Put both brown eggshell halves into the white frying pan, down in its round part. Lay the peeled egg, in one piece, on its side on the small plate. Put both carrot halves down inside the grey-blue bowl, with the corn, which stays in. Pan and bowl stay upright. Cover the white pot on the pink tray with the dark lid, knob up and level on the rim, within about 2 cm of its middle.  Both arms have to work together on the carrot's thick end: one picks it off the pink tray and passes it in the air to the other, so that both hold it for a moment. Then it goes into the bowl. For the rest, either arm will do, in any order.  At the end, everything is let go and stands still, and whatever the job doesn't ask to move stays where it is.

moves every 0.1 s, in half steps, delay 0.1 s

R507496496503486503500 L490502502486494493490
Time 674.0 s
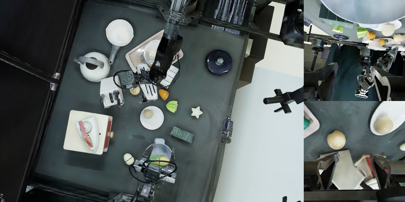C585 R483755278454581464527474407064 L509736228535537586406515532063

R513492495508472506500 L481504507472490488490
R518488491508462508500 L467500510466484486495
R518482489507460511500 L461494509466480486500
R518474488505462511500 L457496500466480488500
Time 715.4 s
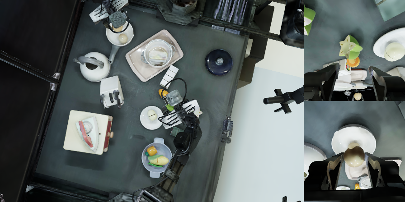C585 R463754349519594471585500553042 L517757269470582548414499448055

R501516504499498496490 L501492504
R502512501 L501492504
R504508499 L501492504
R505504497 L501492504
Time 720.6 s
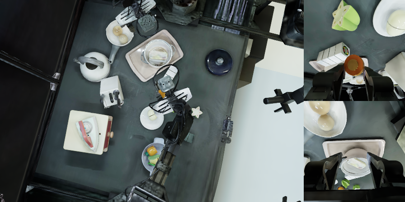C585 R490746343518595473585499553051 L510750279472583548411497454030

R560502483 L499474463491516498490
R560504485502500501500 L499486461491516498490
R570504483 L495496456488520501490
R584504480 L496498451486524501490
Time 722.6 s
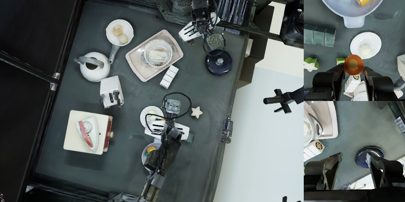C585 R546746329514597479586498551051 L509744248495596528402490516030

R558496476 L497506464488514501490
R557504474499496502500 L497506462488514501490
R562512468 L497508455486520501490
R578516467 L497508447484524500490
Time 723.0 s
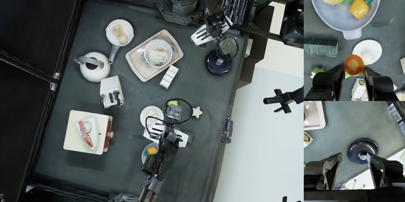C585 R556747326513597480586498551051 L509744242497597522405490528030

R555512474 L497508462488516501490
R539530474 L499506453485520499490
R530548472 L498508439482526500490
R525542477498500500500 L498506449484522500490
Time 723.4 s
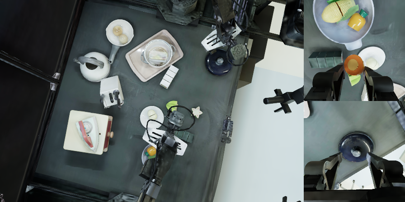C585 R565751322513597480586499551051 L508744235499599515410492542030

R516522488 L500512449484522502490
R506506492 L499516447484524502490
R504498493 L501518444484524502490
R504498493 L503516460488514501490
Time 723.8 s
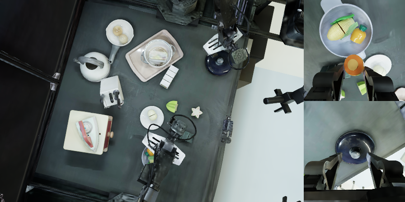C585 R567756321512597481586499551051 L507745228499600507417495555030

R504498493 L501522471492508500490
R504498493 L501526477494506499490
R504498493 L501528479494506499490
R504498493 L504528481494506499490
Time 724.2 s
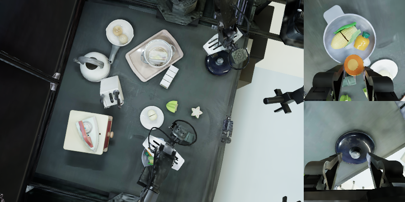C585 R567756321512597481586499551051 L507747224499600504420497560030

R504498493 L504526481494506499490
R505498495 L504528481492506500490
R503498497 L502530481492504502490
L502528481492504502490
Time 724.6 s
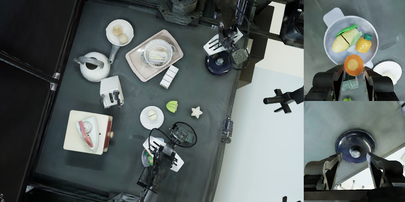C585 R567756320513597480586500551051 L507749223500600503422498562030

L503522485494502501490
L503518487
L501516487
L501516487
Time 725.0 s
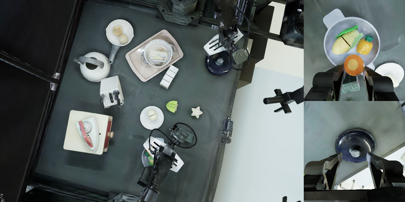C585 R567755320513597480586500552051 L507751222500600502422498563030

L502514489
L502514489
L502514489
L502514489
L502514489
L502514489
L502510491
L501508494
L499504496
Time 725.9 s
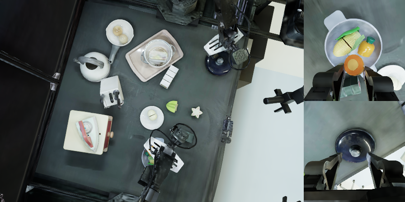C585 R567755320513597480586500552051 L507752221499600501422499563030

hold
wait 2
R505514495 L500514500
R510526489 L502526500
R513538485 L502536500
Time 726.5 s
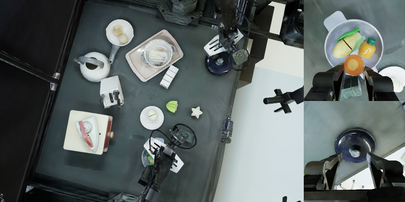C585 R568757320513597480586500552051 L507754221499600500422499563030

R514542482 L501540498
R514542482 L501540498
R515538484 L502536500
R508524490498500500460 L502522500500500500514
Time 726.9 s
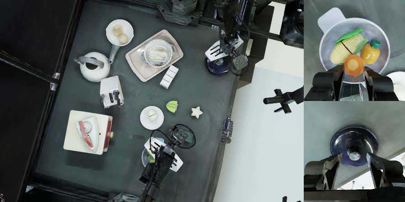C585 R570763317513597480586500552051 L508760220499600500423499563030

R503510497498500500460 L501512498500500500513
R500502498500500500463 L499506496498500500510
R499502502500500500476
R499500502500500500476
